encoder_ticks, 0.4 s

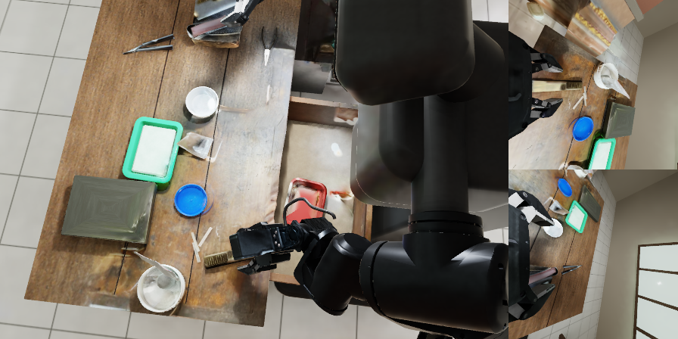R joints 23 -10 -24 -153 13 71 51, 353 -326 226, 78 24 -58, 30 -95 1, 107. L joints 46 13 -11 -144 38 44 52, 237 190 71, 61 19 -77, 30 -95 1, 56. Camera 203 248 948, 3 -28 -96, -99 -11 0
2309,1930,1772,307,2192,2857,2632,107,2568,2192,1918,406,2485,2553,2643,56

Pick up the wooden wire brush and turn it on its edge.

2309,1930,1772,307,2192,2857,2632,107,2561,2226,1887,431,2524,2504,2695,56
